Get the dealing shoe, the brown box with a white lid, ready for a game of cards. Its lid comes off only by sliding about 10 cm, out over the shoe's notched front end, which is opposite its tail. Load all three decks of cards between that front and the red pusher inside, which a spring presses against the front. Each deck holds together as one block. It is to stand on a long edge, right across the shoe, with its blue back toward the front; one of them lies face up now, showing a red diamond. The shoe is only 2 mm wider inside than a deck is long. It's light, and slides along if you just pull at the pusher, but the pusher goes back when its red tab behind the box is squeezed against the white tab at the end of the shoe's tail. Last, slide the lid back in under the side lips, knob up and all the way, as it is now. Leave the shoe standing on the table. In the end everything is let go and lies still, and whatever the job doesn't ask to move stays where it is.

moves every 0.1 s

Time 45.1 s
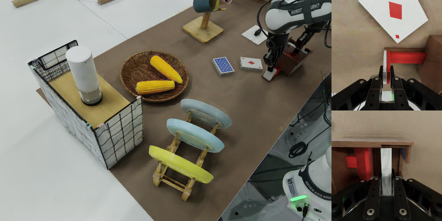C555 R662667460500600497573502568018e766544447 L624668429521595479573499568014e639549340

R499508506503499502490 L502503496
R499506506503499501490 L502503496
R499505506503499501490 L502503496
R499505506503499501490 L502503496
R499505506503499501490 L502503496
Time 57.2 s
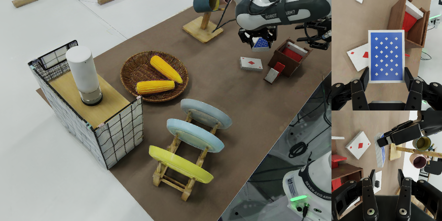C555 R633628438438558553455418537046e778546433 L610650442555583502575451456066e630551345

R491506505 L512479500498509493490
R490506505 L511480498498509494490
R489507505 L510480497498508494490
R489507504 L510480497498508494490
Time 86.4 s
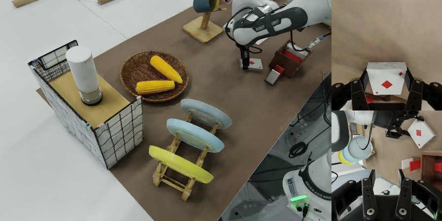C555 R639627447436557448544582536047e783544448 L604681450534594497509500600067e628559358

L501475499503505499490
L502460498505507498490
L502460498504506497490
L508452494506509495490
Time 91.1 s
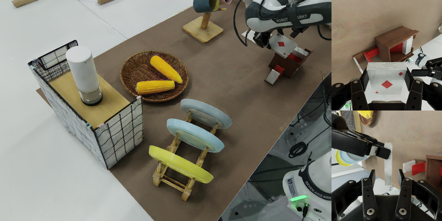C555 R633632443437557448544582537047e775544449 L620642443564577508563442552067e633549339

R488513488
R482519485499500499500
R480520486
R480520488
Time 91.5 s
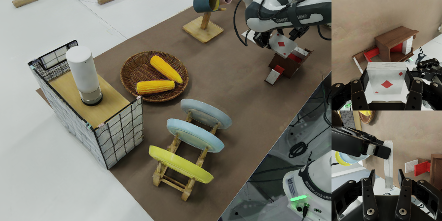C555 R630636439437556446544583535047e771544450 L620642443564577508563442552067e633549339

R484514493
R489508497
R493504499
R495501500
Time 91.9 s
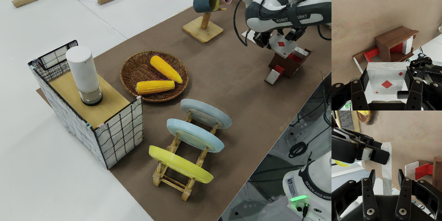C555 R628638437438557446545582535047e767544450 L620642443564577508563442552067e633549339

R496501499501501500460
R497501499501501500460
R497502499501500500460
R498502500501500500470
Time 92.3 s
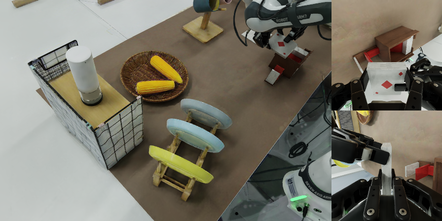C555 R627638437437557447545582535018e766544450 L620642443564577508563442553067e633549339

R498500500500500500483
R499500501500500500483 L502500500
R499500501500500500483 L502500500501501501522
L502500500501501501522
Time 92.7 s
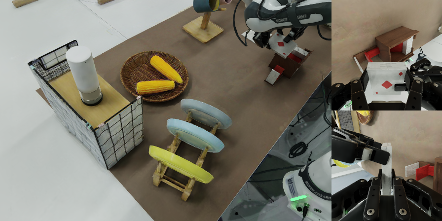C555 R627638437437557447545582536018e766544450 L620642443564577508563442553070e633549339

L502500500501501501522
L502500500501501500514
L495496499500500501500
R501498501 L490493498499499502500
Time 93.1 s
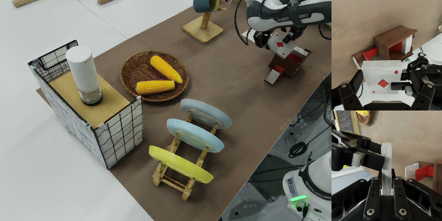C555 R627639437438557447545582535018e765544450 L621642443563577508563443552088e634549339

R501498500 L484486494495499505500
R502498500 L479480490491498507500
R507497502503500498490 L490492483486496511492
R512497505507500496490 L503506477483495513492
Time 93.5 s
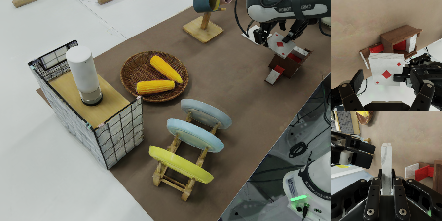C555 R627639438438558447545581537018e766544450 L617638440557582502568452556084e634548338

R521495509513500492490 L509511482487495510493
R529492510517500488490 L510510488492496506500
R537490511519501486490 L504507494496497503500
R541489514520502486490 L498506496498497502500
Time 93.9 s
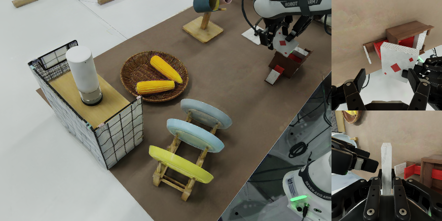C555 R631638441446572457551569551018e770544448 L620639437553585496569460560080e636548336

R543490515520503486490 L505515488493496507494
R544493517520503485490 L514523481488495511494
R537497512515503488490 L515521484490495511494
R538498512514503488490 L521524482489495512493
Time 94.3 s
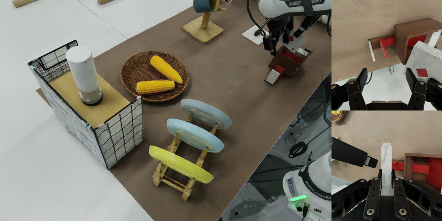C555 R639635444454584473558552563018e779544443 L624644432546588488570472566074e638547335

R539499514516503486490 L521526479487495514493
R534500512513503488490 L515521482490496512494
R536498513515503488490 L512525487491496511500
R536497514515503487490 L507527491492496510500
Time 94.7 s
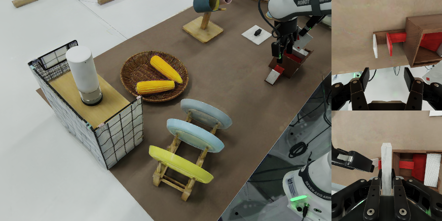C555 R646635447462591485562537569018e783546439 L629651426537590478571489570068e640547335

R533498513514503488490 L503525494494496508500
R532496513514504489490 L501525499495497506500
R530495513513504489490 L499523502496497505500
R528495513513504490490 L497522504497498504500
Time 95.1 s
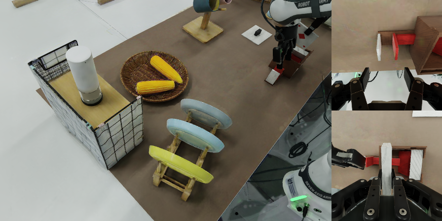C555 R652634449470595497565523573018e787547435 L630656424532591473570497572068e640547336

R525495512511503491490 L498520505498498504500
R521499511510503492490 L498515506499499503500
R517502510510504492490 L499510506
R515505509510504492490 L499507506
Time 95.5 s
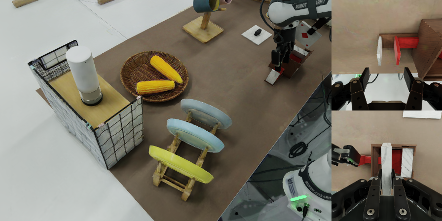C555 R655635451475597505565513575018e788548433 L630659424530591471570499572068e640548338

R514507508510504492490 L498505506
R512507508510504492490 L498505506
R510505508507504493490 L499505505
R508502507505504495490 L500504503
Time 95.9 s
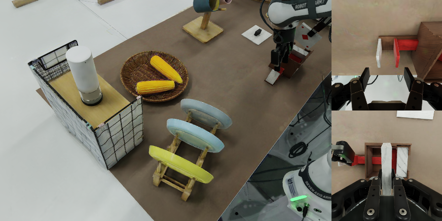C555 R657637451479597512566505575018e787548431 L630660425530591472569500572068e640548338

R507500507503504496490 L500502502
R507499507503504496490
R507499506502503496490
R507499506502503496490
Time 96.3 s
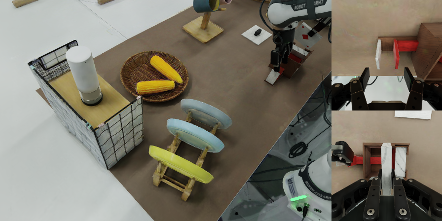C555 R658637452481597514567503574018e787548431 L630661425529591472569500572068e640548339

R505500504502503497490
R503500503
hold
hold
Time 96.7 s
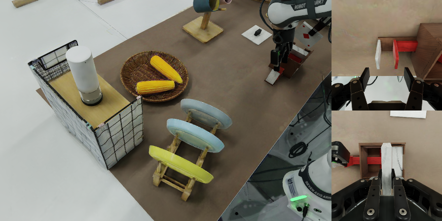C555 R659637453483597515568500573018e787548431 L630661426529592472569500572068e640548339

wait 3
L500504499
L500509499
R500501500 L500517499
R500503500 L500524500
R500503500 L500522499
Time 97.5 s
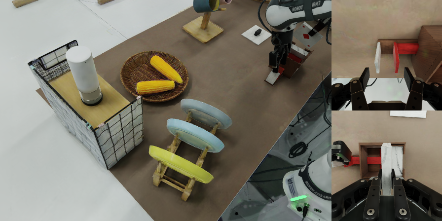C555 R659637453484597515568500573018e786548431 L630664426530591472569500573068e639549340

R500506500 L501521499
R500508500 L501519498
R500511500501499502490 L501513498
R500513501 L501509498
